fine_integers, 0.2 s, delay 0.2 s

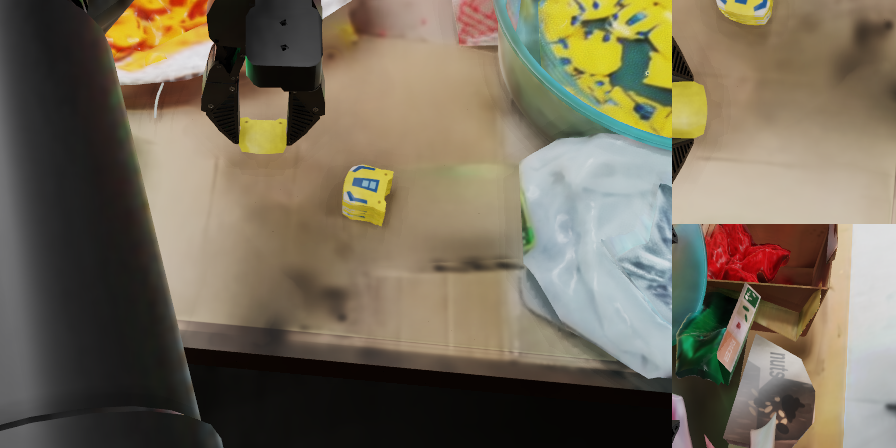R 486 -338 286, 94 26 -24, 27 -96 1, 108. L 516 197 43, -1 1 -100, 2 100 1, 39. Camera -10 199 702, 54 -7 -84, -4 -100 6
48603,-33847,28646,-23289,-3346,-18315,10780,51592,19715,4265,-370,-31350,-113,3931

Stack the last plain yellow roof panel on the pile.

48603,-33847,28646,-23289,-3346,-18315,10780,49217,15083,6181,-13166,-28499,-67,2860
